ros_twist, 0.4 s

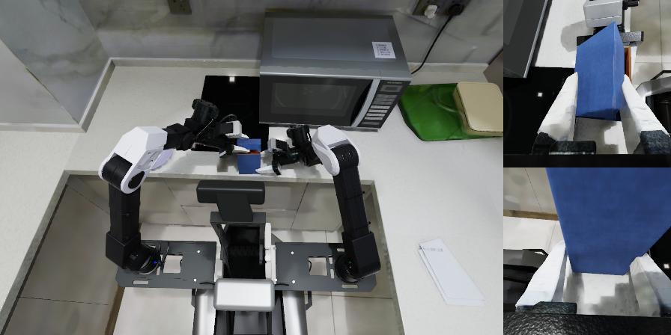R 357 -28 37, -3 94 -35, 100 3 0, 61. L 352 22 159, 18 -81 -56, -97 -6 -22, 39. Camera -147 -36 888, 49 3 -87, 4 -100 -2

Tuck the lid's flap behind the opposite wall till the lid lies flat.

right_twist: {linear: {x: -0.003, y: 0.003, z: 0.001}, angular: {x: 0.01, y: -0.03, z: 0.01}}
right_gripper: {position: 0.050}
left_twist: {linear: {x: 0.000, y: -0.001, z: -0.001}, angular: {x: 0.01, y: -0.03, z: 0.00}}
left_gripper: {position: 0.037}
